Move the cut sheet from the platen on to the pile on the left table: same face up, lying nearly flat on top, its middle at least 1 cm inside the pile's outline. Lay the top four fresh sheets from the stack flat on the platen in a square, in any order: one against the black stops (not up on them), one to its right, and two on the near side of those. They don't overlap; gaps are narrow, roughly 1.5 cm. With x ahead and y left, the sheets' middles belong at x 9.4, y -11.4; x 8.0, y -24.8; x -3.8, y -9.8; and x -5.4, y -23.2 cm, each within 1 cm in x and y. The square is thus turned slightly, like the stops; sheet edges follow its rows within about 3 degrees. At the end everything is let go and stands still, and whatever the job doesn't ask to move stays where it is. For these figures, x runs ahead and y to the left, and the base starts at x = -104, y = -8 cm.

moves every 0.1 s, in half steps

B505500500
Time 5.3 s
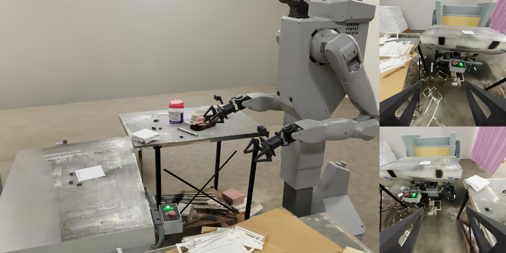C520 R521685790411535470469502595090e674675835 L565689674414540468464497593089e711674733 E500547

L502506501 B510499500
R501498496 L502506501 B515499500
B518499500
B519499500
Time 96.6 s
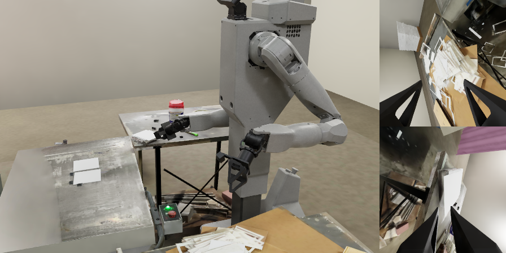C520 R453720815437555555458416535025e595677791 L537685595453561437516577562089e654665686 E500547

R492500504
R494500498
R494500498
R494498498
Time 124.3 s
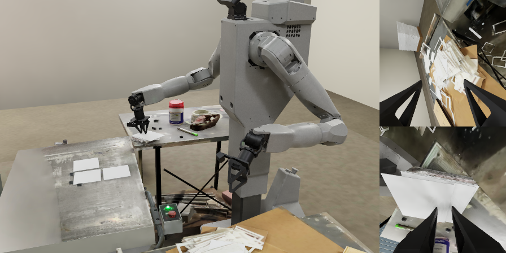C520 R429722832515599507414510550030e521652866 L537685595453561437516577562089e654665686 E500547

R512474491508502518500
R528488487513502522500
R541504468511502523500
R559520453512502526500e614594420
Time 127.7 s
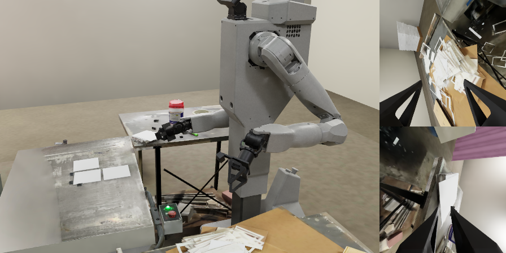C520 R451721814428548551463412531026e597677794 L537685594453561437516577562089e654665686 E500547

R497530514505492510500
R490520516502496505500e493504538
R482510519e482508544
R483498524
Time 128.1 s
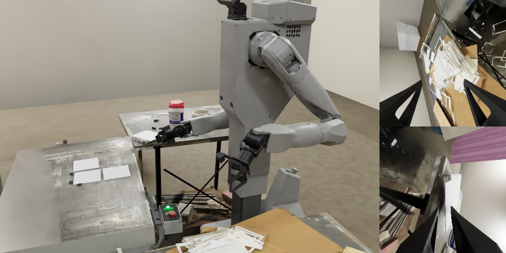C520 R449725818425545549465411528026e596677799 L537685594453561437516577562089e654665686 E500547

R491496514
R495498502500500500492
R496500499500500500492
R496482501
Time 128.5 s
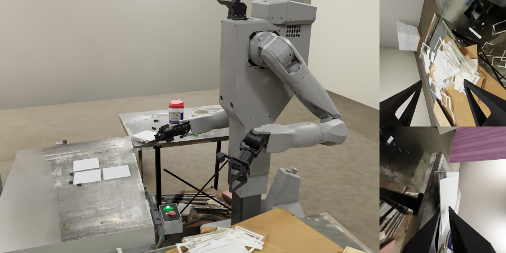C520 R448724820426545549465411528017e595678801 L537685594453561437516577562089e654665686 E500547

R495464502
R494452506
R490442511
R490448511
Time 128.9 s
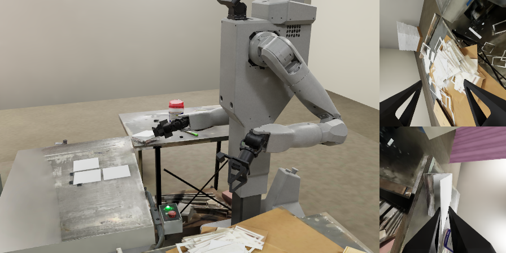C520 R446716820426546549464411529017e594678803 L537685594453561437516577562089e654665686 E500547

R489452513
R494468511502500501495
R495482507502500501495e500500487
R499492504500500500493e502500477
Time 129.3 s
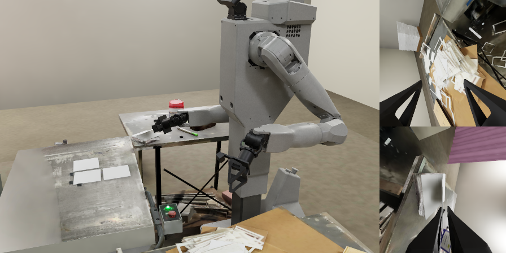C520 R445711822426545549464411528010e593678805 L537685594453561437516577562089e654665686 E500547

R499494502
R499492497500502500492
R497490501
R496468492
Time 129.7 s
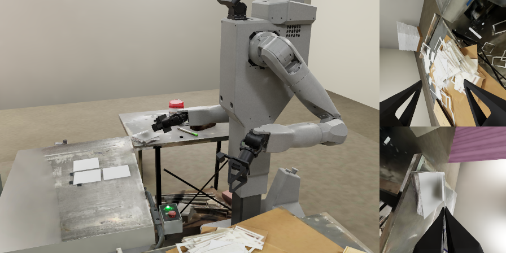C520 R445710823426546549463411528002e593678804 L537685594453561437516577562089e654665686 E500547

R497448486
R491438467
R487442455e489506464
R484456443e485506448
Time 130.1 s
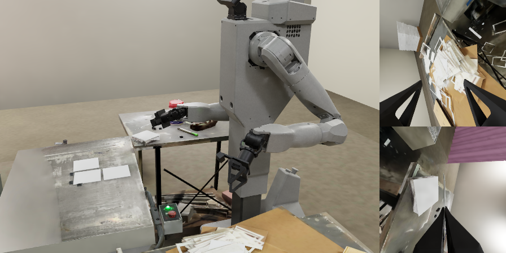C520 R443700816426545550464411527002e591679802 L537685594453561437516577562089e654665686 E500547

R486466433
R488480432497494503499
R487484447499490504499
R489490454499480502499
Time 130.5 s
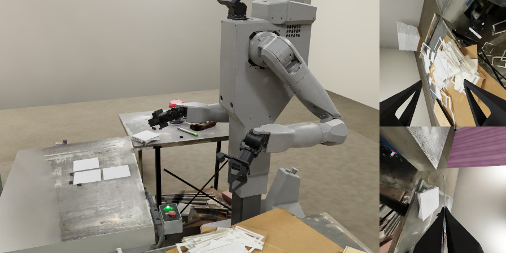C520 R440696802423545544463411527002e589679797 L537685594453561437516577562089e654665686 E500547

R489494454501470503499e509498529
R489494447503470503499
R494502440502474501499
R489500430499472502499
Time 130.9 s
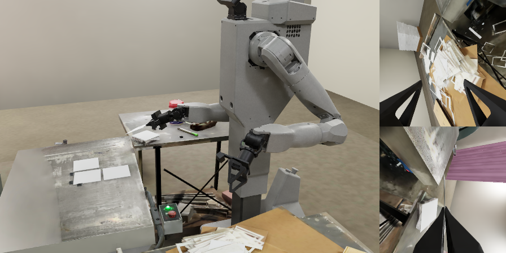C520 R438695790414544527460410518002e589679802 L537685594453561437516577562089e654665686 E500547

R486498433501472503499e484504539
R484498437503474503499e477504545
R483498436503474503499
R483498434501474503499
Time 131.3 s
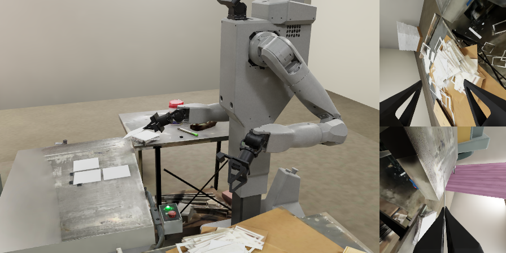C520 R436695778410542513459409510002e586680808 L537685594453561437516577562089e654665686 E500547

R484498433501474503499
R485496431501472503499e467506526
R481496434501474503499e463506527
R480494438501474504499
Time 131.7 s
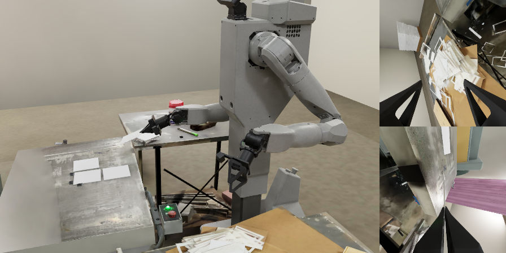C520 R433695763409542495458409502002e581681812 L537685594453561437516577562089e654665686 E500547

R482496438501474504499
R486498444501470503499
R488500451501466503499
R485500452503478503499
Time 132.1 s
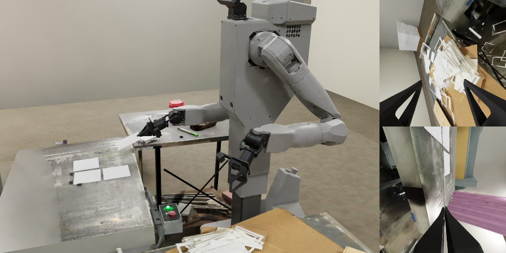C520 R430695749412540473461408492002e573682816 L537685594453561437516577562089e654665686 E500547

R483502447503490503499
R483502434
R486502427
R488500457
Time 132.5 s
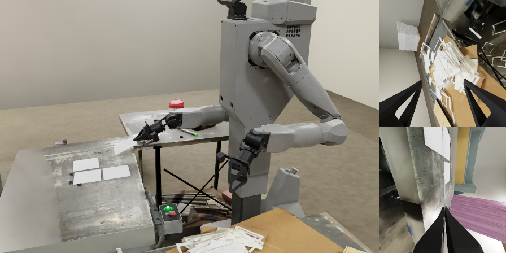C520 R428696737413539469462408490002e567683812 L537685594453561437516577562089e654665686 E500547

R489502466
R489506464
R489508464
R492500469
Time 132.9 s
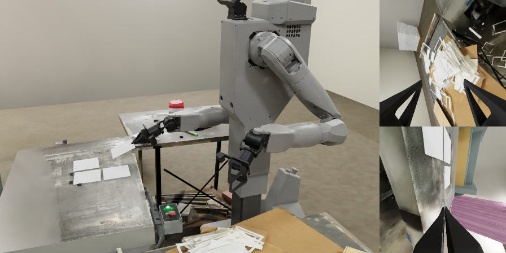C520 R426698731413540470461408490002e564684807 L537685594453561437516577562089e654665686 E500547

R494498475
R494500481
R495502483
R496500482
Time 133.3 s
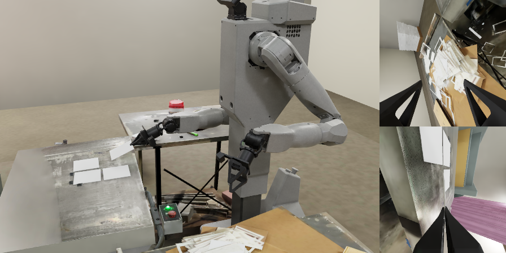C520 R425698727413540470462408490002e563684804 L537685594453561437516577562089e654665686 E500547

R495500483
R495500483
R497500484
R497500490
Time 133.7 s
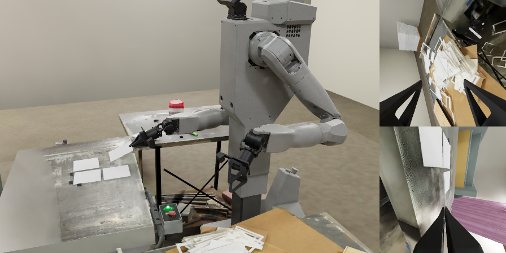C520 R425699725413540470462408490002e562684802 L537685594453561437516577562089e654665686 E500547

R499498496
hold
hold
hold
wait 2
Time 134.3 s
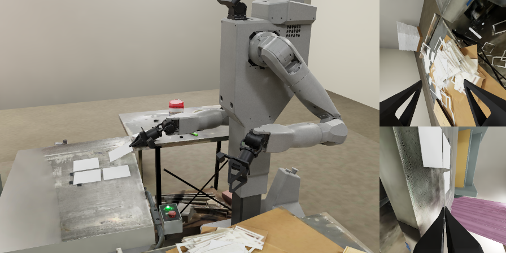C520 R425699725413539470462408490002e561684801 L537685594453561437516577562089e654665686 E500547

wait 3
R479508493501502498499
R460516486
R459514485501502498499
R468510488
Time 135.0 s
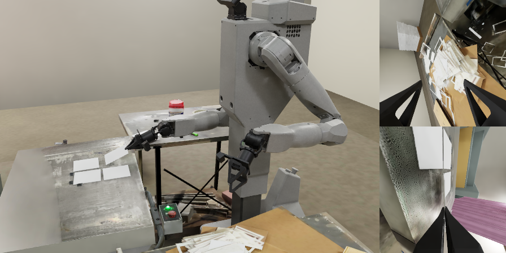C520 R419701722413540472461408490002e557684798 L537685594453561437516577562089e654665686 E500547

R485514495
R494520500
R497510501501502498514
R500502500501502498508e490500511
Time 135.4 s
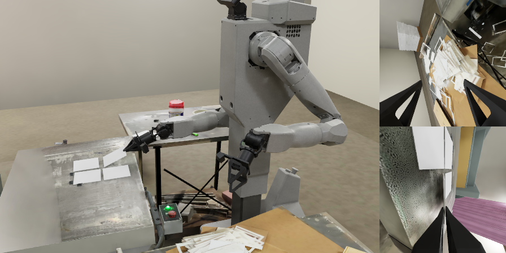C520 R417704721413541473460409490007e555684797 L537685594453561437516577562089e654665686 E500547

R502502501502500490508e483500513
R502508501504498482500
R502514505507498475506
R502512507506500470505
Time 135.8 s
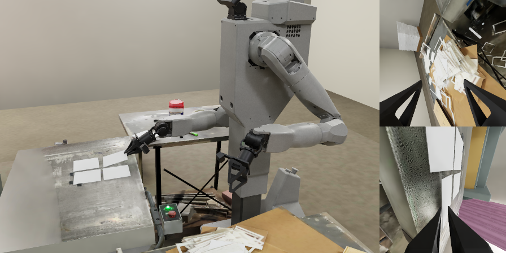C520 R420708721421555474446417487015e552684796 L537685594453561437516577562089e654665686 E500547

R502510505506500472500
R503512503504500476500
R507510505504500482500
R511504506502500490500
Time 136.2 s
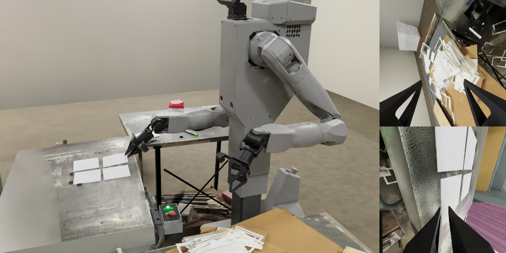C520 R421710721430567476435426484016e548684795 L537685594453561437516577562089e654665686 E500547

R516496508
R520490509
R522470514
R524454517
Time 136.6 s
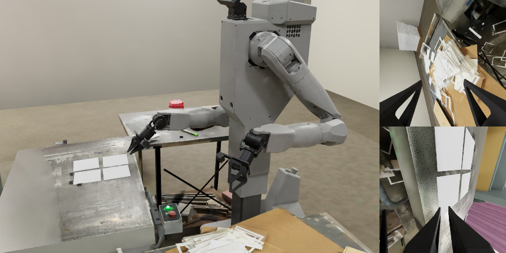C520 R424706722431569476433427485016e550684796 L537685594453561437516577562089e654665686 E500547

R518450526502500501508
R517462536502500501508
R521480548502500501523
R525490556501500498520
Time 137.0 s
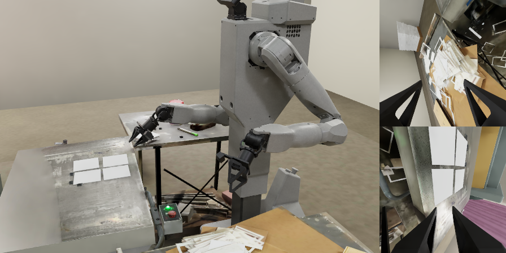C520 R427696728430568476434427485037e552684802 L537685594453561437516577562089e654665686 E500547

R526492565501500498528e523498561
R526490563501500498520e523496561
R518496545503500499510
R514498537503500499519
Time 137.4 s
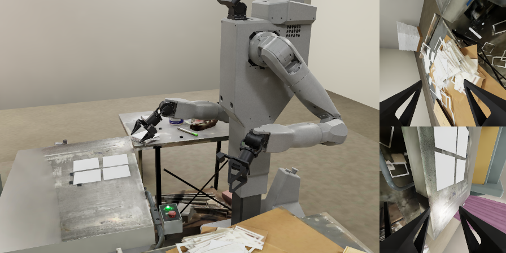C520 R430694740430568478434427485064e556684811 L537685594453561437516577562089e654665686 E500547

R516494533500498500518
R516494531500498500510
R515500529
R510502520
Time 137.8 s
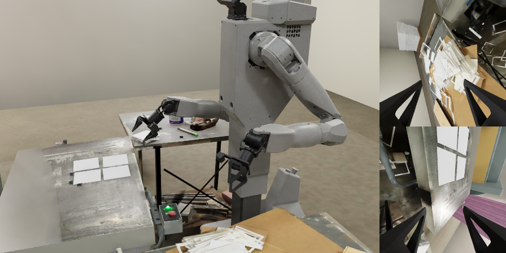C520 R433692744430568477434426485078e558683815 L537685594453561437516577562089e654665686 E500547

R510500514501498498512
R510500514501498498512
R508498518501500498507
R508500518
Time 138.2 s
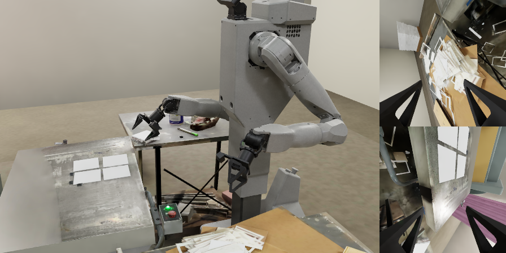C520 R434692746430568477434427485090e559683817 L537685594453561437516577562089e654665686 E500547

R509500516
R507500515
R507502511
R504504506
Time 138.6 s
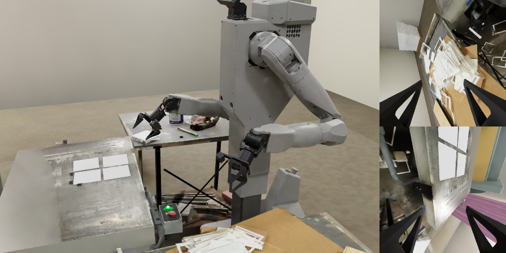C520 R434691748430568477434427485090e560682818 L537685594453561437516577562089e654665686 E500547

R504504501
R503504503
R503504503
R504502501
R503502503
hold
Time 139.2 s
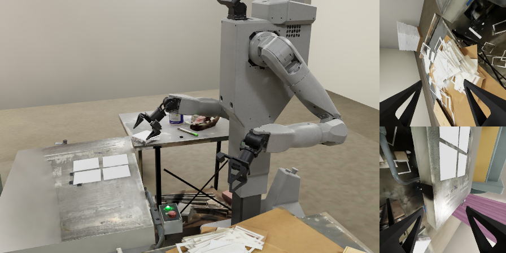C520 R435691749431568477433427484090e560682819 L537685594453561437516577562089e654665686 E500547

hold
hold
hold
hold
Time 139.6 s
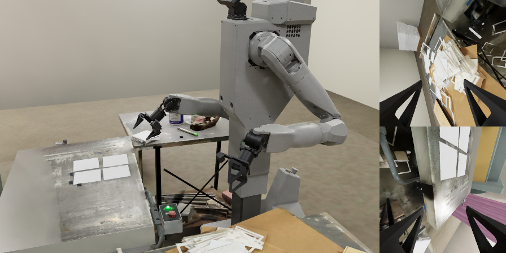C520 R435691749431568477433427484090e560682819 L537685594453561437516577562089e654665686 E500547

hold
hold
hold
hold
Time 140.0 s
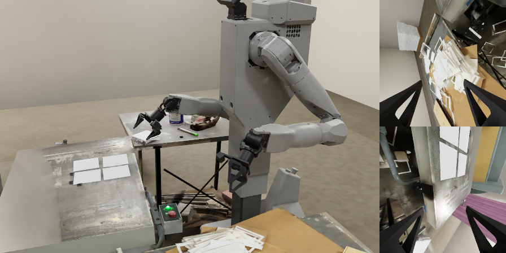C520 R435691749431568477433427484090e560682819 L537685594453561437516577562089e654665686 E500547

hold
hold
hold
hold
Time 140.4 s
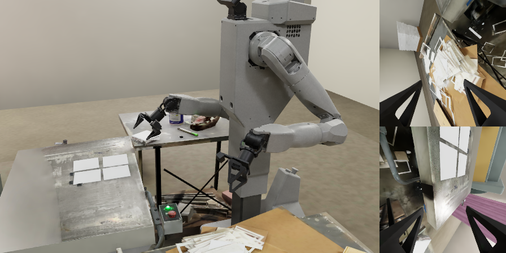C520 R435691749431568477433427484090e560682819 L537685594453561437516577562089e654665686 E500547

done
